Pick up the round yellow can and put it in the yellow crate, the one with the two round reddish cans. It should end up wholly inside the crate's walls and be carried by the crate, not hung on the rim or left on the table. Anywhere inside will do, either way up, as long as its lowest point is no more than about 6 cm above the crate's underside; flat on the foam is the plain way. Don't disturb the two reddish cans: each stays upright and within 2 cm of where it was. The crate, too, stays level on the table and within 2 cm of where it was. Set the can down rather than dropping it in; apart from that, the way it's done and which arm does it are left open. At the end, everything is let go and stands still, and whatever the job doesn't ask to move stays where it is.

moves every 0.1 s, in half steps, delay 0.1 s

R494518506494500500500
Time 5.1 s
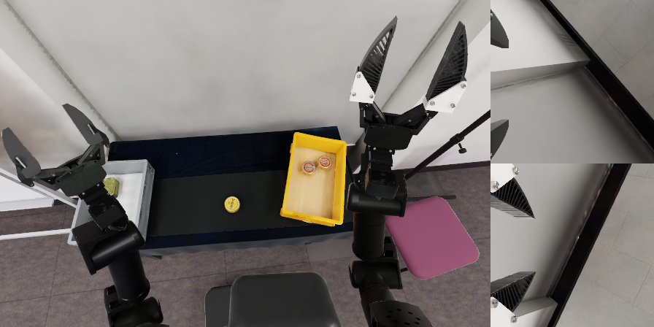C564 R567560342496409540594484472083e591703259 L410586319476416548570520568083e428706233

R485536511490498499500
R469580522478496497500e529520445
R456614532468494496500e534526424
R444636533462494494500
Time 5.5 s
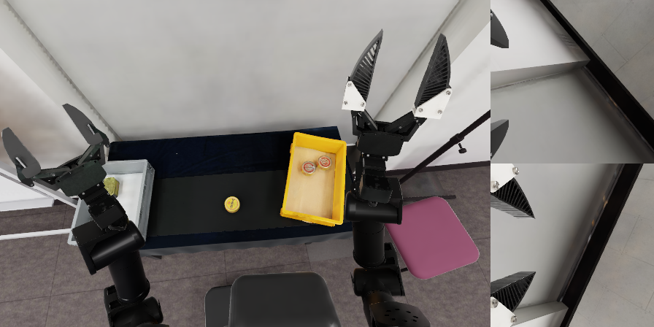C564 R563573346495414552595479475083e592706252 L410586319476416548570520568083e428706233

R442644533460494494500
R444646529458494494500
R445646527458492496500e518512423
R445644521460492496500e520506431
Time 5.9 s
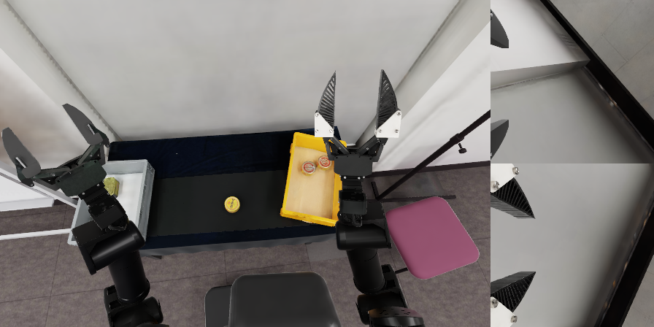C564 R553601353490432573595471486083e595710237 L410586319476416548570520568083e428706233

R445646521460492496500
R445648517460494496500
R445646513460494496500
R445646509460492496500
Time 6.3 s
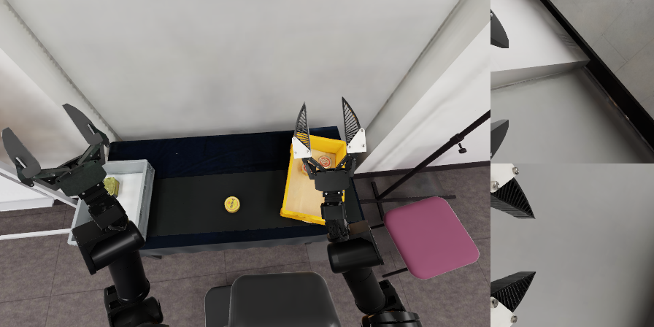C564 R542633358484458590594465500083e596712225 L410586319476416548570520568083e428706233

R448642507462492496500
R448644505462494496500
R448644503460494496500
R446640497460494498500e490504495
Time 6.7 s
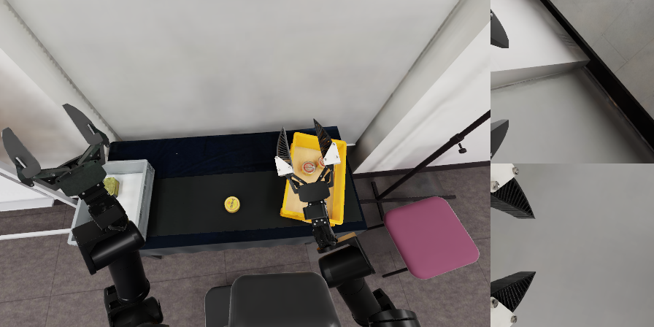C564 R534659359480482596592463512083e594712221 L410586319476416548570520568083e428706233

R448636495462494498500e488504503
R448634493464492496500
R450636493462494496500
R448642489460494496500
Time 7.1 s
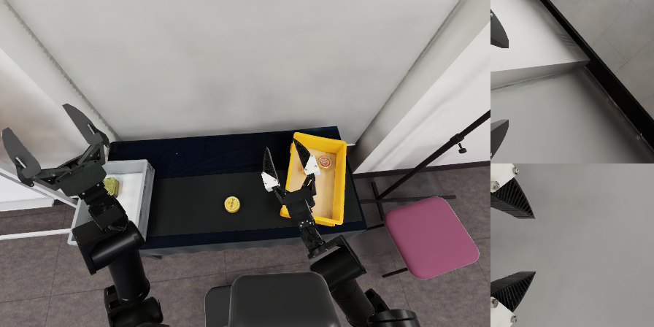C564 R525688358477509597591466525083e590713221 L410586319476416548570520568083e428706233

R445638487462494498500
R449638485462494498500
R449640481462494496500e470504529
R451636479462494496500e472502533
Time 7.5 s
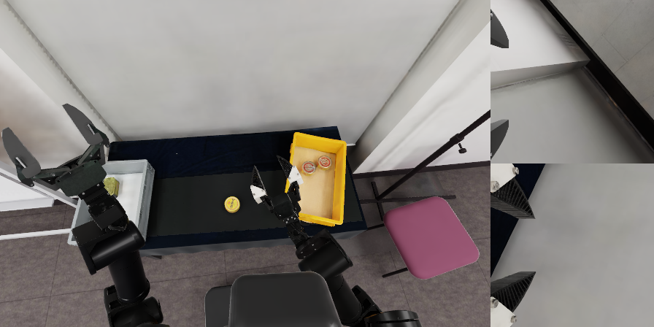C564 R514720354473539588588474538083e582715225 L410586319476416548570520568083e428706233

R457634482462494496500
R455634478462496496500
R455636474462496496500
R452636469462494496500e466498536
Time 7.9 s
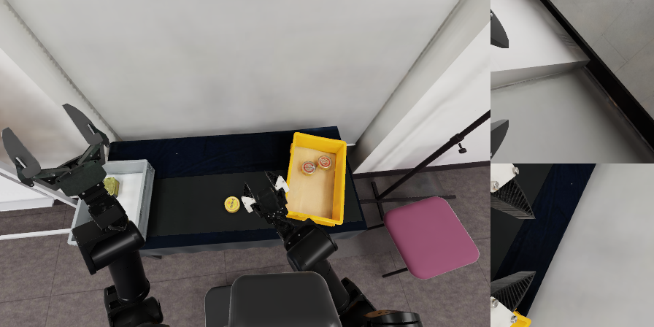C564 R505748349472562574586483548083e575715231 L410586319476416548570520568083e428706233

R454638468462494496500e470494543
R463636470462496494500
R462636466462496496500
R462620466466496496500
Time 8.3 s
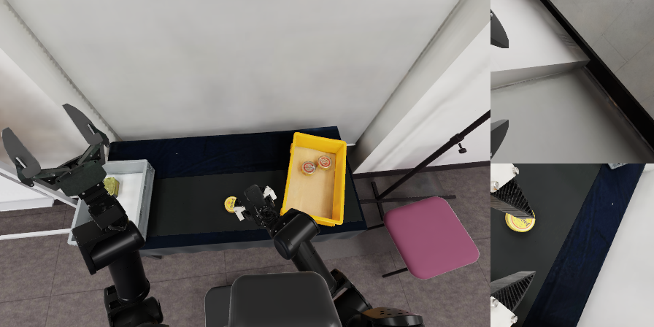C564 R497776341471579554584494554083e569714239 L410586319476416548570520568083e428706233

R468606468468496496500e481486553
R477572481478498497500e494486548
R492544496490498495500
R496518500
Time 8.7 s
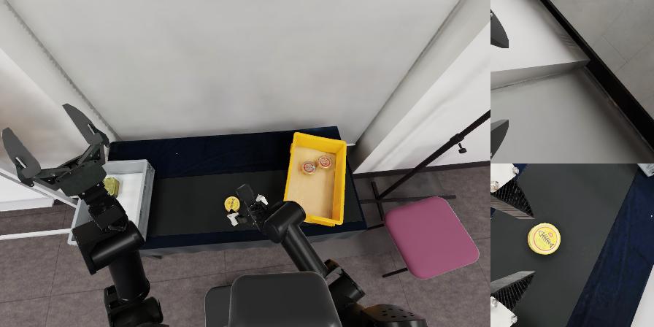C564 R493789337472586542583499556083e566712245 L410586319476416548570520568083e428706233

R496506498
hold
hold
hold
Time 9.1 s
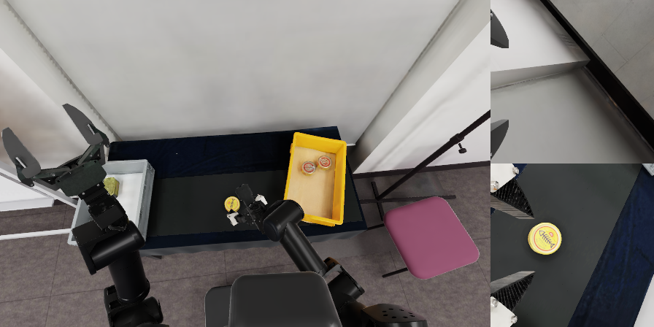C564 R493789337472587542583499556083e565712246 L410586319476416548570520568083e428706233

R496502498
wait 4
R488520503
R478540505
R470566508498502500500
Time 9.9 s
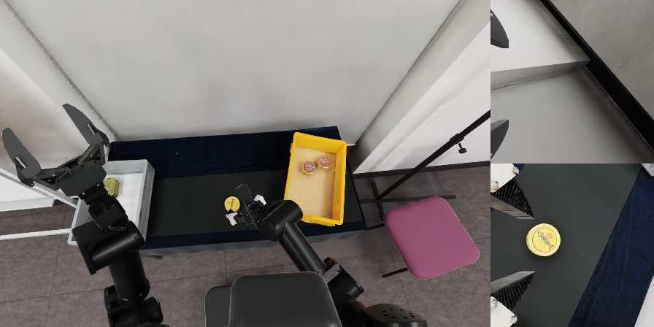C564 R491793338472586542583500556083e565711248 L410586319476416548570520568083e428706233

R465580518
R477578527
R486566531
R492550532
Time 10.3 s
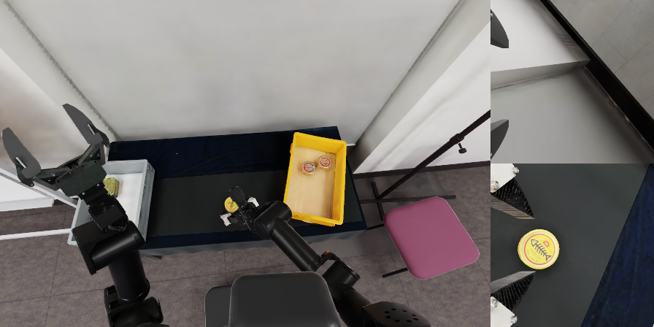C564 R483809342471586541583502555083e563707257 L410586319476416548570520568083e428706233

R496540530
R499528522
R505522518
R503508512502500498468
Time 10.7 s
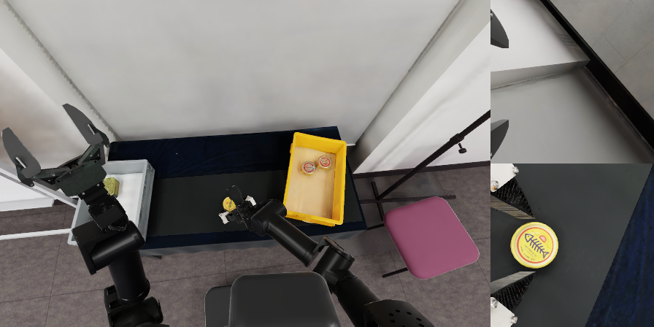C564 R482814344471587541583502555083e561703263 L410586319476416548570520568083e428706233

R505502510502500498468
R502500504500500498473
R502500500500500498478
R502502500500500498478
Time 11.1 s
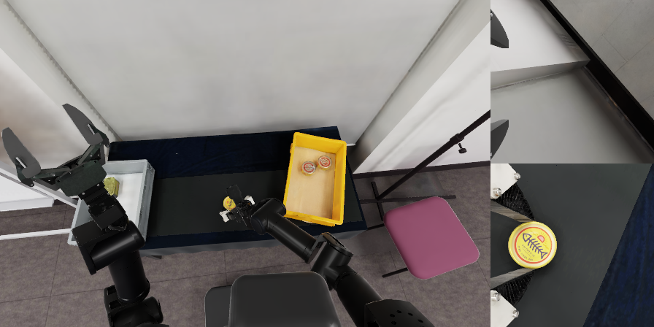C564 R482814345472587541583500555075e560701265 L410586319476416548570520568083e428706233

R502502500500500500478
hold
hold
R510482501
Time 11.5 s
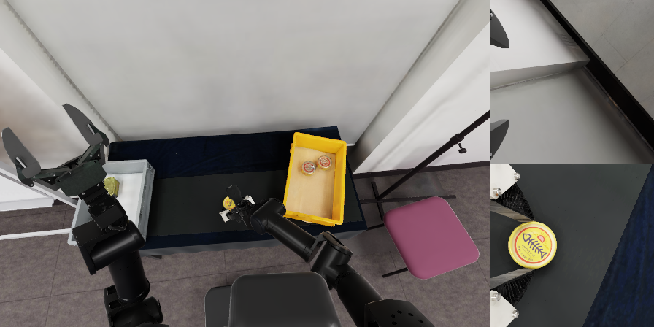C564 R482814345472587541583500555075e563702265 L410586319476416548570520568083e428706233

R518464501502502500490
R534420510504508500490
R544386510502510502490
R549362515506514504490e579504492
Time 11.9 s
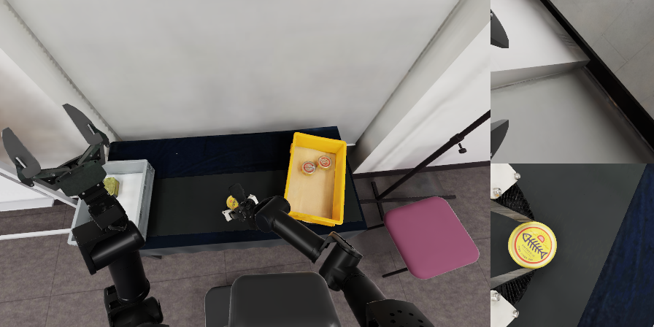C564 R490798345475587543586500550075e572703264 L410586319476416548570520568083e428706233

R555356519508520504490e565504489
R569366516508520502490
R581372518508522502490
R607400520506524502490
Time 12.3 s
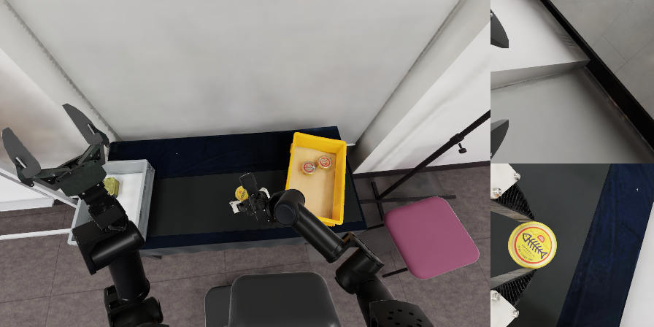C564 R502775347481585549592499539075e583704261 L410586319476416548570520568083e428706233

R625424520506524502490
R647462522506524500490
R653484520506524500490e590492457
R655500516504524500490e591486451
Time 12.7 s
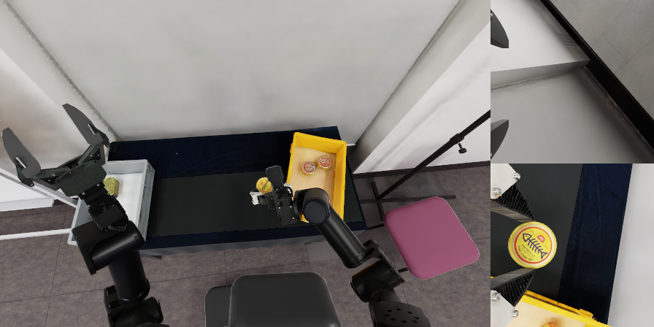C564 R528766351488583554597499523075e596704254 L410586319476416548570520568083e428706233

R657502516506524500490
R657502516506524500490
R659504514504524498490
R657508516504524498490
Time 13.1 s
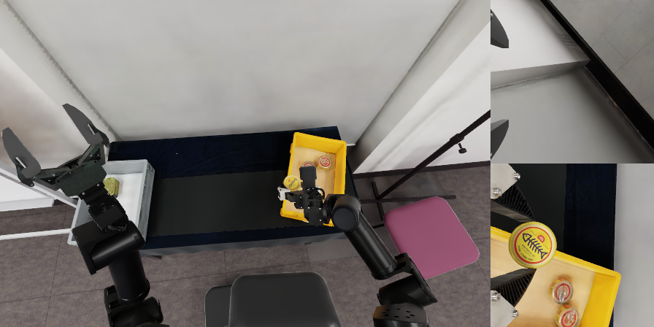C564 R561766355497581559600500506075e612700243 L410586319476416548570520568083e428706233

R657510516506524500490
R640530511504522500490
R622550508502520498490
R576548502500514498490
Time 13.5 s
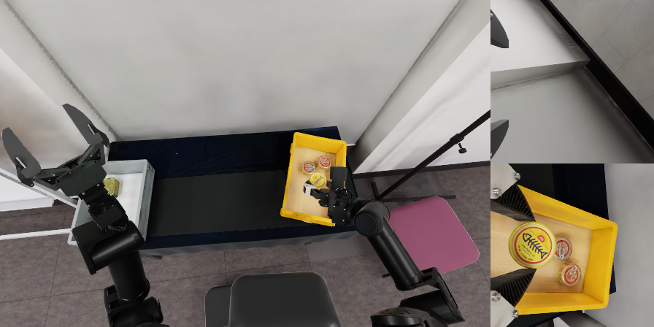C564 R585772358505579561600500492075e619697237 L410586319476416548570520568083e428706233

R550534499500508498490
R520514501
R512504501
R506498502
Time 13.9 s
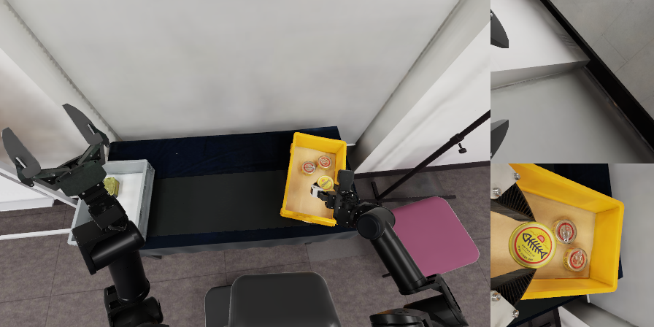C564 R589776358506579561600500490075e620697235 L410586319476416548570520568083e428706233

R504496504
R504496504
R504496502
R504496502
R504498502
R504498502
R504498502
R504498502
R504496502
R502498502
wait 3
R494522502496502502490
R486548503494502502490
R472582503488502503490
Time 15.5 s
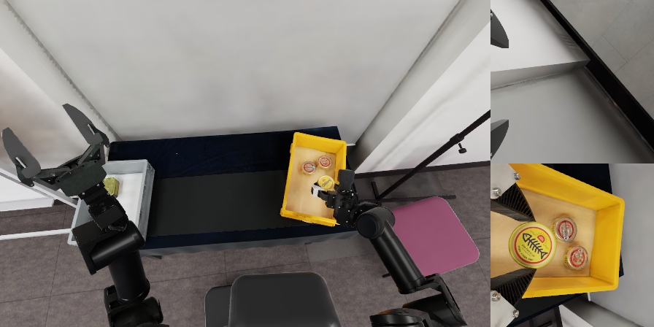C564 R589782358507581559599500489075e616698238 L410586319476416548570520568083e428706233

R462602502484502503490
R466600506486502503490
R471590511488500503490
R483574511492500502490
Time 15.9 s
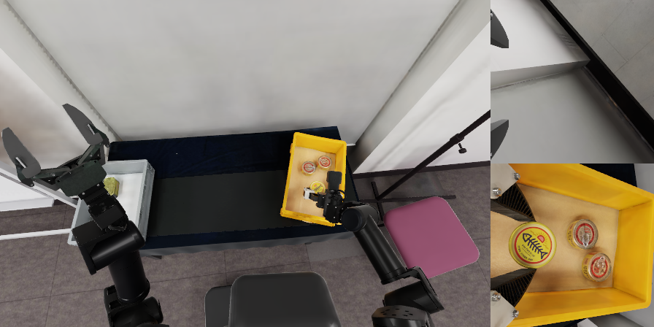C564 R584801359506586551599500488075e609702245 L410586319476416548570520568083e428706233

R487562511
R488550507
R490544501
R494530504
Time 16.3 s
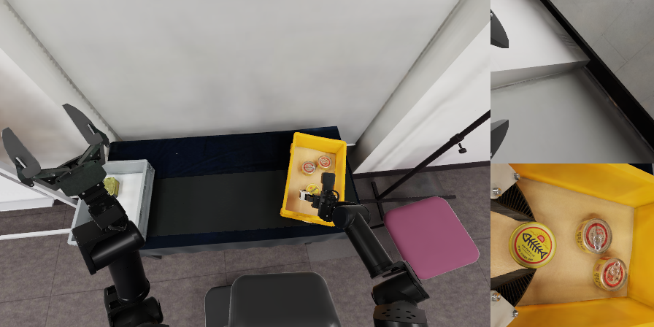C564 R583811360506586550599500488075e604703249 L410586319476416548570520568083e428706233

R496520504
R494510504498500502514
R494504502498500502509
R494500502500500500508
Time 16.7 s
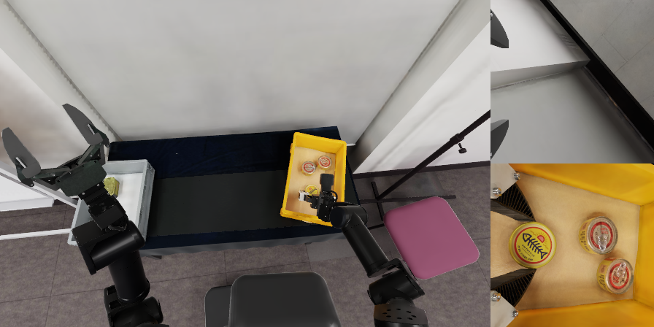C564 R583812361506586550599500487078e602703250 L410586319476416548570520568083e428706233

R494502498500500500505
R494504496
R496504496
R494504496
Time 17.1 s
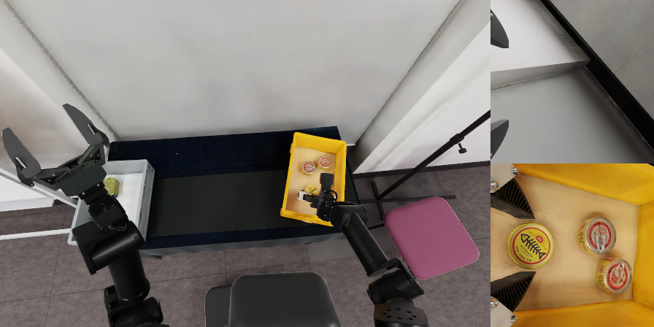C564 R583813361506586550599500487083e602703250 L410586319476416548570520568083e428706233

R494502496
R494502496
R496502496
R496502498
R496502498
R496502498
R496502498
R496502498
R496502498
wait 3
R500482496
R500464492
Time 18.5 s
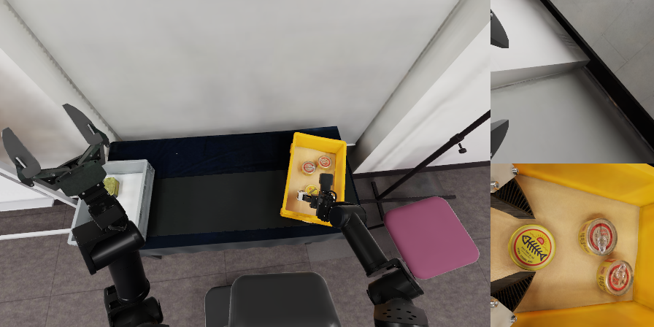C564 R582812360506587549599500487083e604703248 L410586319476416548570520568083e428706233

R501418486506500500500
R505384480512500499500
R503372476518500497500
R501374472518500497500
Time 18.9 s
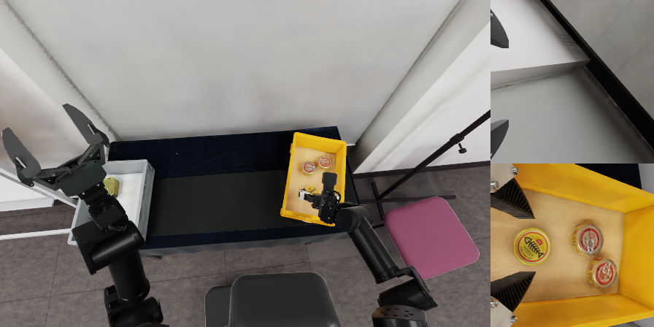C564 R582792357507583555599500487083e610702241 L410586319476416548570520568083e428706233

R499408476514498499500
R503438486510498499500
R507474490
R504488498
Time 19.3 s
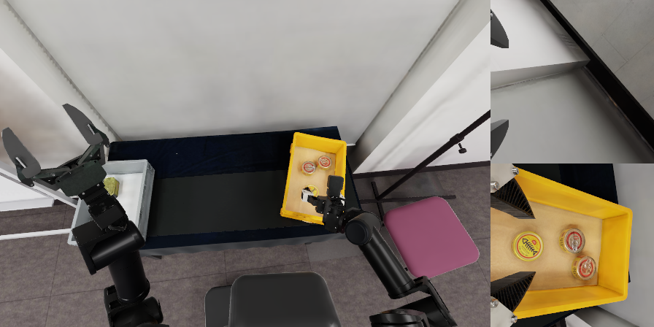C564 R581779354507579561599500488083e616700233 L410586319476416548570520568083e428706233

R506496500
R506496502e494504496
R504496502e494504496
R500496502
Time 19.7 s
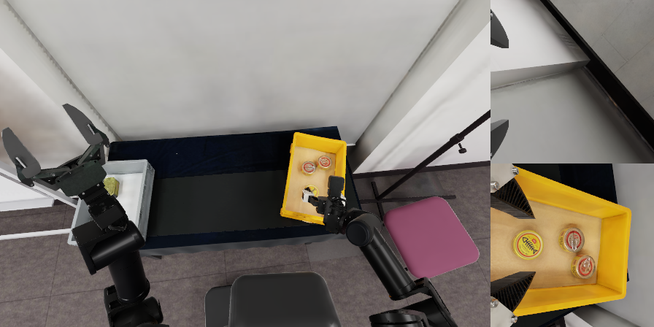C564 R581779354508579561599500487083e616701232 L410586319476416548570520568083e428706233

hold
hold
hold
hold
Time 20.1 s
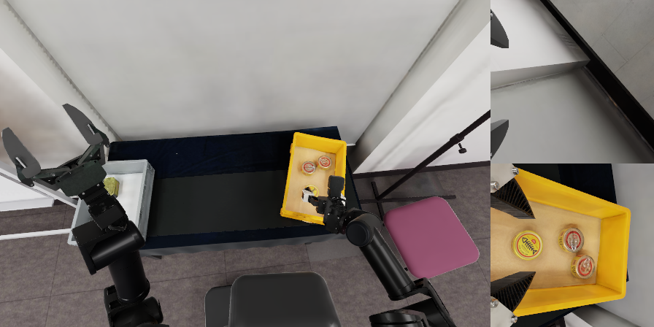C564 R581778354508579561599500487083e615701232 L410586319476416548570520568083e428706233

hold
hold
hold
hold
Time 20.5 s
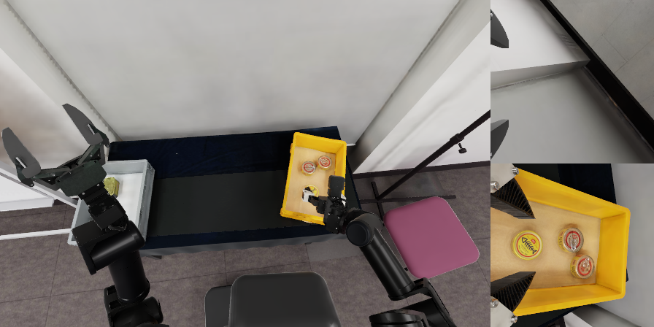C564 R581778354508579561599500487083e615701232 L410586319476416548570520568083e428706233

hold
hold
hold
hold
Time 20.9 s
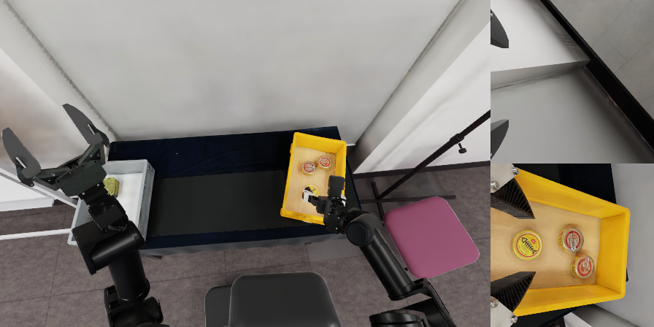C564 R581778354508579561599500487083e615701232 L410586319476416548570520568083e428706233

done
